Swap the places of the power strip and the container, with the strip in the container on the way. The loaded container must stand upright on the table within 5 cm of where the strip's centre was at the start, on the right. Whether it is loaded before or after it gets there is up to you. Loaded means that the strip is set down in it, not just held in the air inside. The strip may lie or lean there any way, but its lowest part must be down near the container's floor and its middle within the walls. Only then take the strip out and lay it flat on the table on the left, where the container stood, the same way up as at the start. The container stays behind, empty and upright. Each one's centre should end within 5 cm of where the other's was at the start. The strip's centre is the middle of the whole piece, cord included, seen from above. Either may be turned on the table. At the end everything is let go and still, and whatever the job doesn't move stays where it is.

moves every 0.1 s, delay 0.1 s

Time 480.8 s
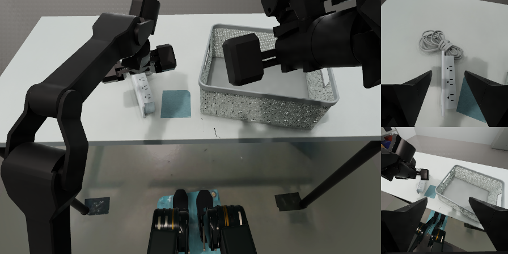C555 R531562334473563573593498536085 L464606374479580556595502532069

L507467479504502501500
L507467479504502501509
L507467479504502501506
L506468480504501501507
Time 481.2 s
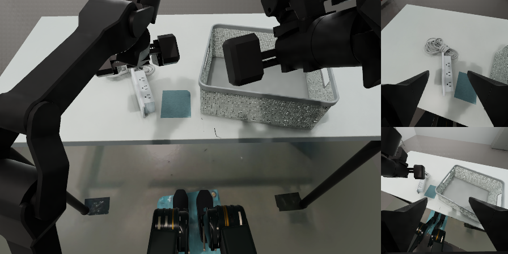C555 R531562334473563573593498536085 L467593366479576561595502530079

L506470481503501501500
L504478487502501501505
L503485491
L501494496
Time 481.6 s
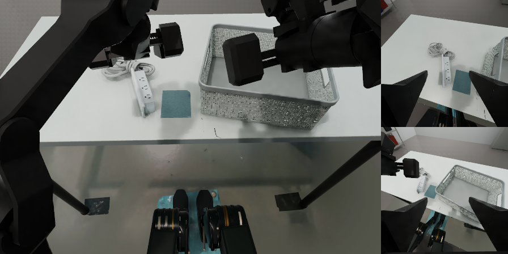C555 R531562334473563573593498536085 L469582360479574564596503528084

L500498498
hold
hold
hold
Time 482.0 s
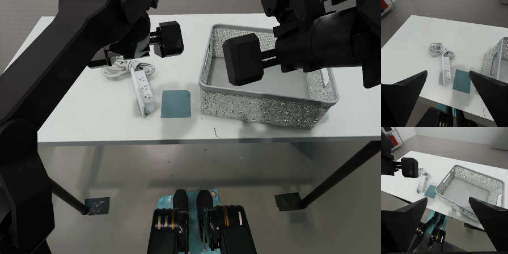C555 R531562334473563573593498536085 L469581360479574564596503528085

hold
hold
hold
hold
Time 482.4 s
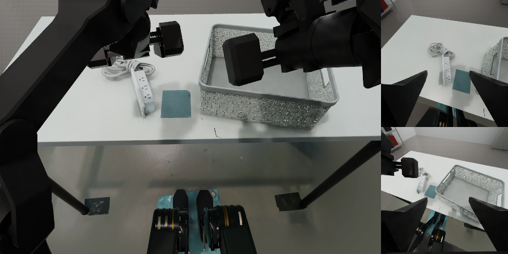C555 R531562334473563573593498536085 L469581360479574564596503528085

hold
hold
hold
hold
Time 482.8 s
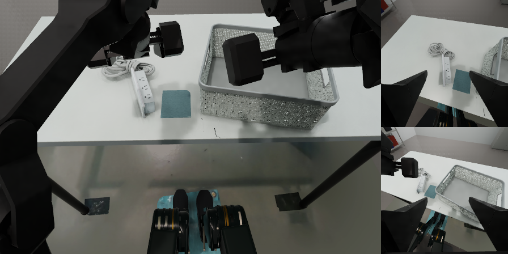C555 R531562334473563573593498536085 L469581360479574564596503528085

hold
hold
hold
hold
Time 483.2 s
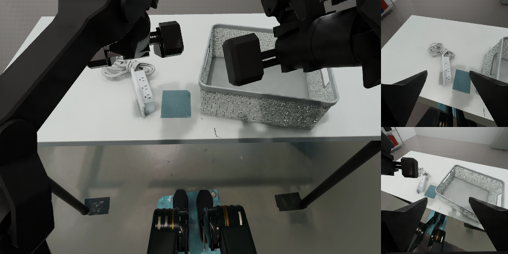C555 R531562334473563573593498536085 L469581360479574564596503528085

done
